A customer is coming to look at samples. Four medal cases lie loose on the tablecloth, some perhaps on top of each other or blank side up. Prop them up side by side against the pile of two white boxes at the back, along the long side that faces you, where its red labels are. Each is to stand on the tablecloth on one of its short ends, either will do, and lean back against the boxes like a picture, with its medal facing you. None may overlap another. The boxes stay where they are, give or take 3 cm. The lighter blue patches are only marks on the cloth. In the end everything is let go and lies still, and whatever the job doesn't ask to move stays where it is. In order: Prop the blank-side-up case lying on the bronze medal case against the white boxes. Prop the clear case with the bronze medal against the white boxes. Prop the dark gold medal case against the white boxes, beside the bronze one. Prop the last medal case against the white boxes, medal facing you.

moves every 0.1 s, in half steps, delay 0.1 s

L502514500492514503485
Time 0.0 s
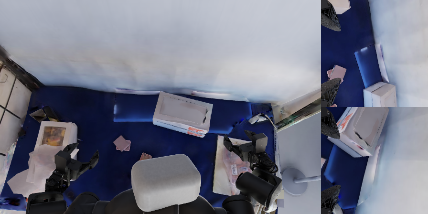C568 R589757325482559579597499523093e572746207 L422754307527557578594502466092e419717177

L502528500484528507485
L498532502483534509488e385472545
L500532502483536511495e389466550
L502534500483536513500
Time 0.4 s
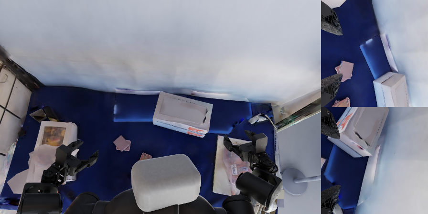C568 R589757325482559579597499523093e572746207 L423760307540567563584501446078e404714184

L504534502483534513500
L508534501483534513500
L510532503485534513500
L512532505485536513500
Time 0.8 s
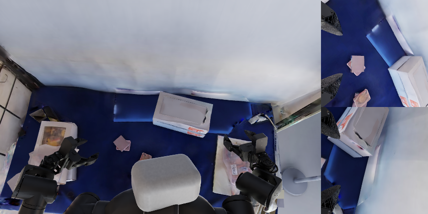C568 R589757325482559579597499523093e572746207 L425767307546577544568501427078e387707198

L512532505487536515500
L513530507489536517500
L517530507489536517500
L517528509489536517500
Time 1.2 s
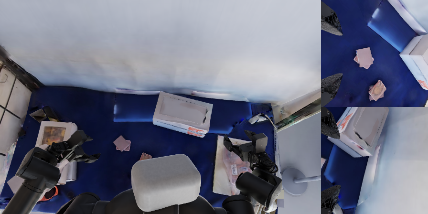C568 R589757325482559579597499523093e572746207 L428773309546585526547501412078e376700214

L519526507489536517500
L519524509491536519500
L519524509493536521500
L519524511495536520500
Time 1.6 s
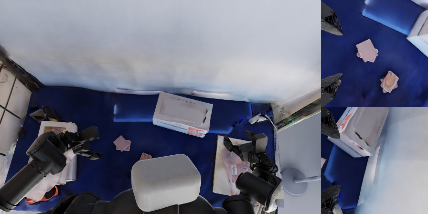C568 R589757325482559579597499523093e572746207 L432778311539592510524500403078e370690235

L519524511495536518500
L517522511497536520500
L515522511500534522500
L519520509500536522500
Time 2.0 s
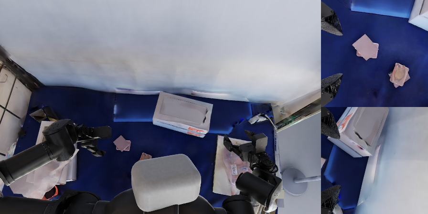C568 R589757325482559579597499523093e572746207 L436782313527596501499501400078e372678257

L519520509499536520500
L521520512501536520500
L521520514503536520500
L521518514505536520500
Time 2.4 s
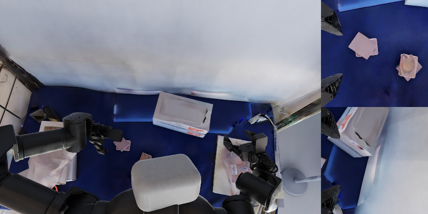C568 R589757325482559579597499523093e572746207 L440786315512599496474500404078e381668276

L521518514507536520500
L521518514507536518500
L523518512507536518500
L515512507505520510500
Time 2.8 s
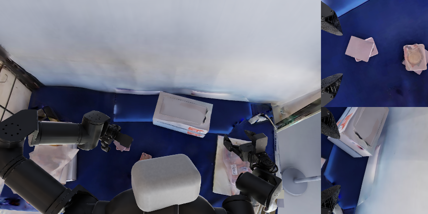C568 R589757325482559579597499523093e572746207 L444789319499600501450500413078e391665289

L513512507505518508500
L511514509507522510500
L511516507507522512500
L504510502505512508500
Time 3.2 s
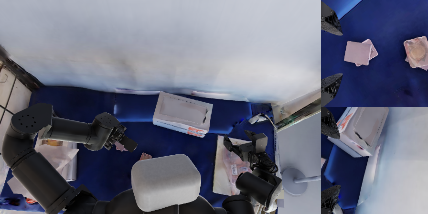C568 R589757325482559579597499523093e572746207 L446791321493600506439500421078e397665295

L504510498502510504500
L502510500504512504500
L502512500504512506500
L500512500502512506500
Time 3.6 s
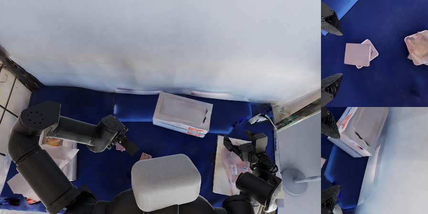C568 R589757325482559579597499523093e572746207 L447793321490599510433501426078e401665298

L502512500502514506500
L500512500504510506500
L500508500502506504500
L500504496
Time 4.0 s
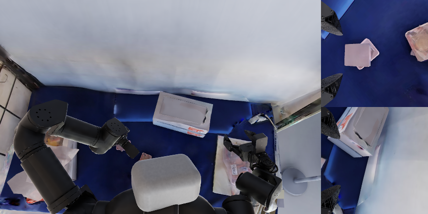C568 R589757325482559579597499523093e572746207 L447795322488598513428500430078e405665300

hold
hold
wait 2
L498526502500498500500
L496552504500496500500
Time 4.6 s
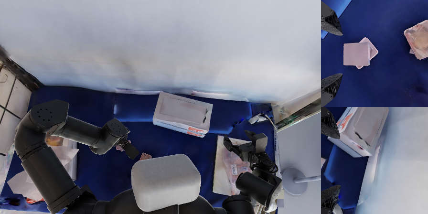C568 R589757325482559579597499523093e572746207 L447796322488598512428500430078e405667300

L494556502
L496546504
L498532504
L500522502
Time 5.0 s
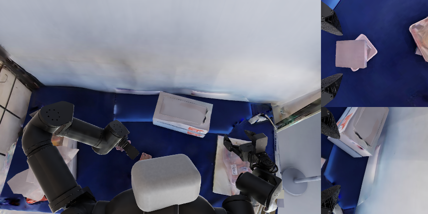C568 R589757325482559579597499523093e572746207 L446806322487598512429499429078e407673302

L502510502500500498460
L504504500500500498460
L502502502502500500460
L502500502502500500460
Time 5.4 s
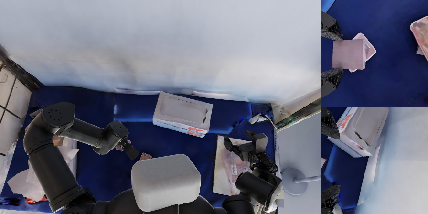C568 R589757325482559579597499523093e572746207 L446807323488598512429500429055e407674302

L502500500500500500460
L502500498500500498460
L502484498
L502468500
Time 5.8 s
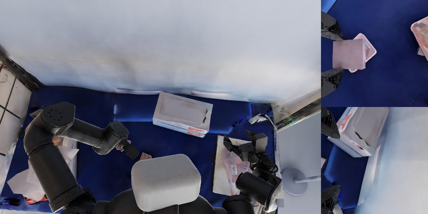C568 R589757325482559579597499523093e572746207 L446806323488599512429500429055e405673301

L502444500489494489490
L504428498480488479490
L497450510491488487490
L497484512500494496490
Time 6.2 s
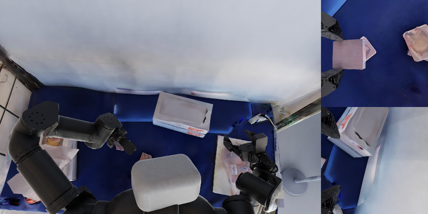C568 R589757325482559579597499523093e572746207 L446795323496600504433500426055e399667297

hold
hold
hold
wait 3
R471498490504492502486 L514480495489498487490
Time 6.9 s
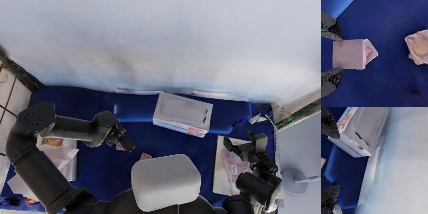C568 R589757325482559579597499523093e571746206 L446795323496600503433500426055e397666294

R442498478508484501486 L529460492478496476490
R456502479504488502489 L517466511489496483490
R456504479502488504495e503480456 L527472510489496483490
R440498478506482504500e506472443 L546472493480496475490
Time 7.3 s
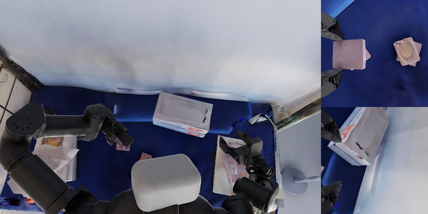C568 R579757322473555579595500532079e567744199 L452789320511599489434499425055e393666291

R462502479502488500500 L532482502489496483490
R460504479502488502500 L532486500487496483490
R440498478508482503500 L549482488478498476490
R454504479504488504500e517470455 L532488500489498483490
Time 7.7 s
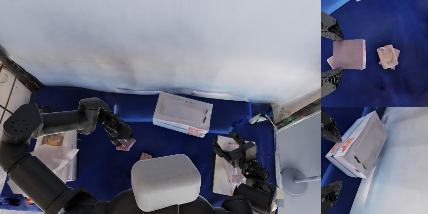C568 R569756318464551578590498543079e568740191 L461784318527593477436499423055e392668291

R454506479502488504500e531466456 L532490498487496483490
R442502474504482502500 L551484490480496473490
R456504481502488504500 L534490497487496483490
R453504481502488504500e528472472 L534492496487498483490
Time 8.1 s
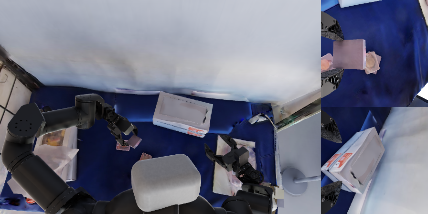C568 R559756314456548576586499550079e571734184 L468782317540586468438500421055e393673292

R438500478506482504500e540464469 L551486490480498475490
R454508479502486504500 L536494495487498483490
R456510481500488504500 L536496493487498483490
R440504480504482506500e537474487 L551488488480496473490
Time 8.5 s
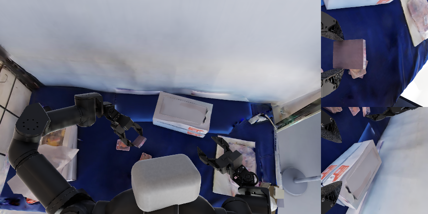C568 R549756311448543573581499559079e575729179 L477779316553575460439500421055e395679294

R455504483502486504500e545472489 L536496493487498483490
R456510481500488504500 L536496493487498483490
R438504480504482506500 L553486490482496473490
R455506485502488504500e526488500 L535496491487498483490
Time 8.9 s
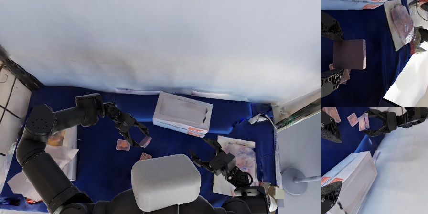C568 R538755308438539568574499568079e581726178 L486776314566559453442501419055e398686296

R455506485502488504500e531490506 L535498489487498483490
R436506481504482506500 L553486490482496473490
R453508487502486504500 L537496489487498483490
R457506491502488504500 L533496492489500485490
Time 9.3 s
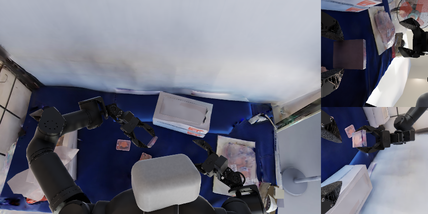C568 R529756306431535563567500574079e585726180 L494775312573545449443500418055e403695297

R453502493504486504500 L540488493486498479490
R453504491502486504500 L541494489487498481490
R474502496500492502500 L523500492491500491490
R478504500500494502500 L520494497493500490490
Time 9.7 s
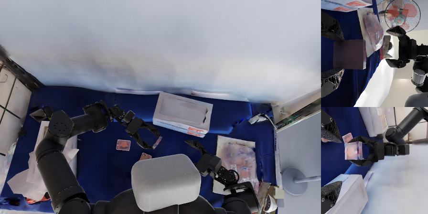C568 R521756304425532558561500579079e586728182 L500773311579531447444500417055e407702297

R476504504502494504500 L520490497493498488490
R476504504502494504500 L520492493493498490490
R480506501502494502500 L516492495495500492490
R484504501 L514494497495500492490
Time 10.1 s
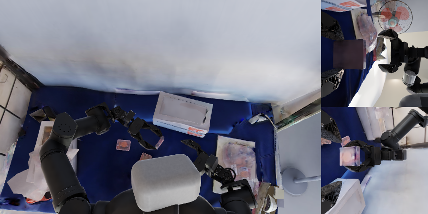C568 R516757305422530555558500581079e586730185 L503771310581524446445500417055e409705297

R488504501500496500500 L512496497496500494490
R488502501 L510496495498500496490
R488504503500496502500 L510494497498500494490
R488504501 L512494497498500494490
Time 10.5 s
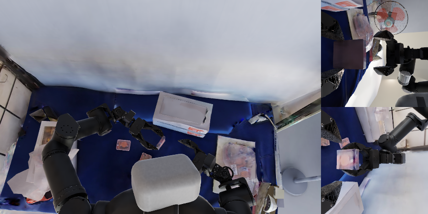C568 R514757305421529554556500583079e586731187 L505770310582519446445500416055e410707296

R492502501500496500500 L510498497498500496490
R496500500 L506498500
hold
hold
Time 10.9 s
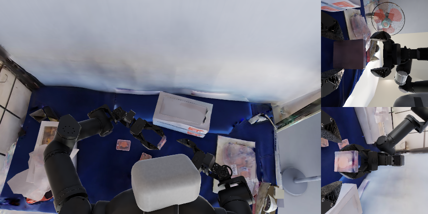C568 R513757305420529553555500584079e587732188 L506770310583517446446500416055e411709296

L504498498
L504498498
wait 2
R481504511
R467508520
R464504523
R471502520
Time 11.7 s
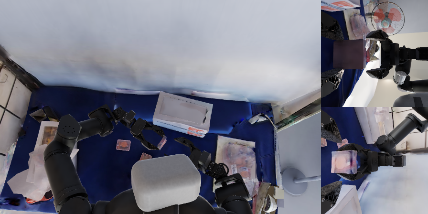C568 R508759308420530552554500584079e586735191 L506769310583517446445500416055e411709296

R481500513
R487500511
R487504511
R489504511
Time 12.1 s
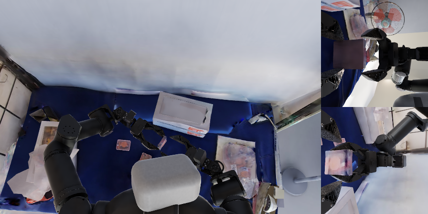C568 R505760310420529552554500584079e584737195 L506769310583517446445500416055e411709296

R491502509
R491502509
R491502509
R491502509
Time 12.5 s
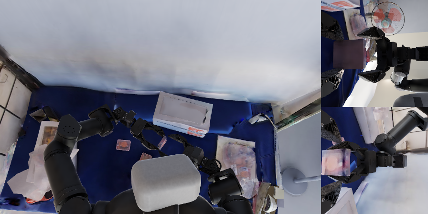C568 R503760312420529552554500584079e583739196 L506769310583517446445500416055e411709296

R494502506
R496500504502502502460
R500500502502502500460
R500502500500502500460
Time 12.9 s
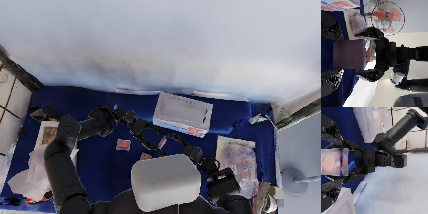C568 R502761313420529553555499584056e583739197 L506769310582517446445500416055e411709296

R500500500500500500460
R500500500500500500460
R500500500500500500460
hold
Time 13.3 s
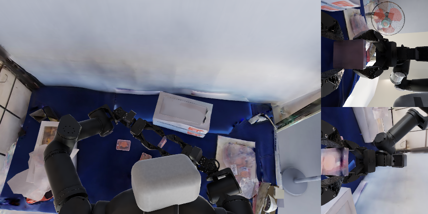C568 R502761313420529553555499584056e583739197 L506769310582517446445500416055e411709296

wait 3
L500500500500500500524
L500500500500500500524
L500500502500500500521
L500500500500500500509
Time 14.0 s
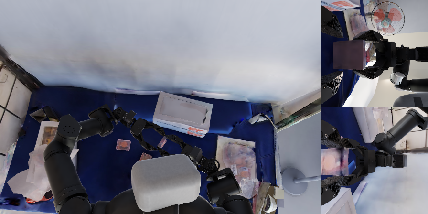C568 R502761312420529553555500584056e583739197 L506769310583517446445500416076e411709296

hold
hold
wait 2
L477496514
L456492527
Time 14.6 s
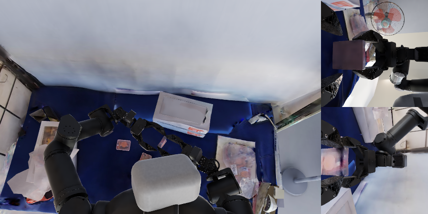C568 R502761312420529553555500584056e582739196 L505769310582517445444500417077e410708296

R522506502498514498490 L441488538505496508500
R542514503496526496490 L439486537507496514500
R538512497496524496490 L448484530507496512500
R542518499496526496490 L444492524511494517500
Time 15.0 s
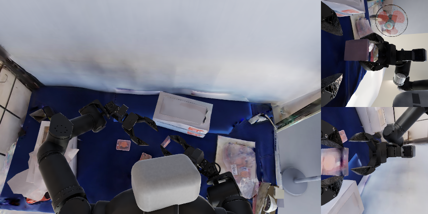C568 R508763313428532562566500576056e580736191 L494766317582524448447500415077e404702295

R550522502496530496490e491474459 L436498525514490525500
R536520499496522496490e504480474 L450494524511490517500
R534520499496522496490 L449494520509488517500
R542522503496528498490 L437502521510484521500
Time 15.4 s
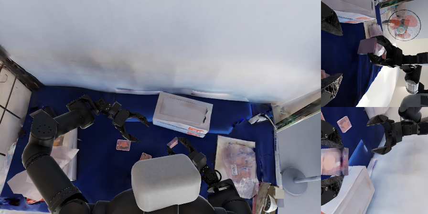C568 R517767315443535574579499561056e578733184 L484766321581540456453500412077e395693291

R532520500496522498490 L445496522509486517500
R536524501494524498490e501488486 L447500518507484516500
R546530505494530498490e501488488 L439502521507478518500
R530524498494520498490 L447502518505482514500
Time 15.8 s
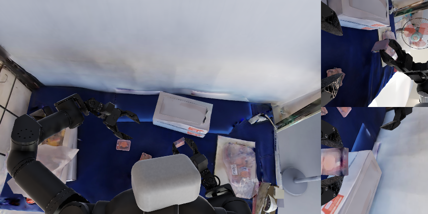C568 R526772316460538583590499544056e574730180 L471767326579553470465500406077e387686284

R530526500494522498490 L449500518503480512500
R545528507494532498490 L439504521503472516500
R530524502494522500490e508500501 L453502516503480512500
R530526504494522500490e517504509 L457500513503478508500
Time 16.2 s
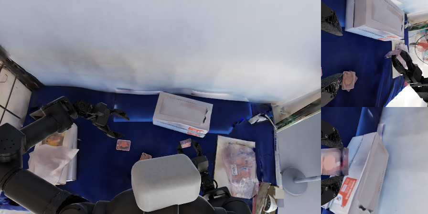C568 R534777317475542587596500527056e570730179 L461767330578561483479500402077e379682275

R545532511494530498490 L443504520503468510500
R549538512492538501490 L429508521501462510500
R551538514492538501490e473520518 L437506519499464508500
R527522510496520500490e513514519 L465502509498480504500
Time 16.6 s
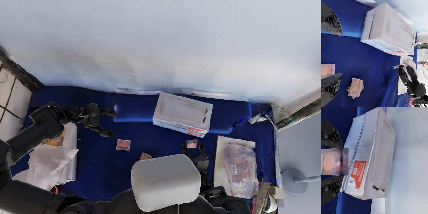C568 R545785319499547588600500501056e567732180 L449769334575566503504500400077e374681265

R519518513496516500490 L471500508500482502500
R527522514496522500490 L467504510500476504500
R525522516496522502490e496520526 L463504511498476502500
R515514509498512502490e528514524 L482500505500488500500
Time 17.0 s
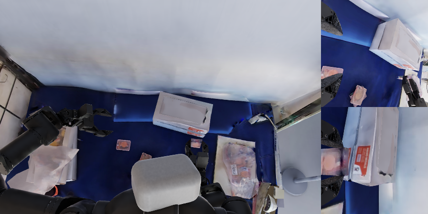C568 R551789321512550586599500487056e565735184 L443769336572568513518500402077e372681258

R509508513498508500490 L494500502
R509512513498510500490
R507508516498512502490e512516525
R507508512498510500490e528514526
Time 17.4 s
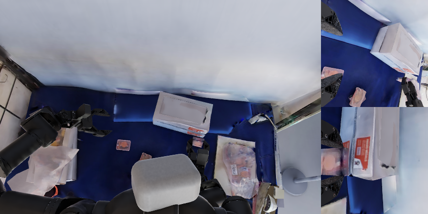C568 R553792323518552584598500479056e566738188 L443769337572568514520500402077e371681257

R503504512500504500490
R501506508500504502490
R505506508498506500490e522508520
R507506508498506500490e532508526
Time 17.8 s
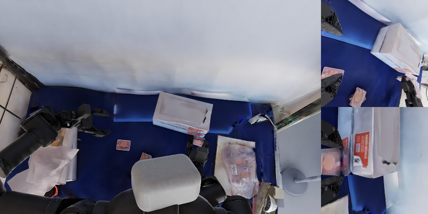C568 R555793324522553582597500474056e569740192 L442769337572568515520500402077e371681257

R503502512500504500490
R500504506
Re515502509
Re519500507
